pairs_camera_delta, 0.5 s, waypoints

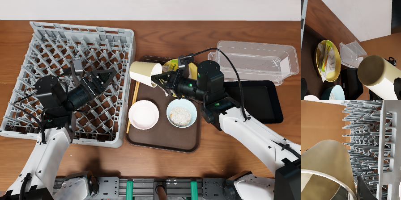R 15 -68 638, -87 -27 40, 31 32 89, 7. L -132 -73 634, 72 -55 41, 36 -21 -91, 91. Camera 792, 0 -34 -94

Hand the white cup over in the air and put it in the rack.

R: position x=+2 y=-19 z=+9 rotation rx=-2.9 ry=-25.6 rz=-7.1 grip=-7 | L: position x=+35 y=-34 z=-20 rotation rx=-10.7 ry=+24.7 rz=+7.1
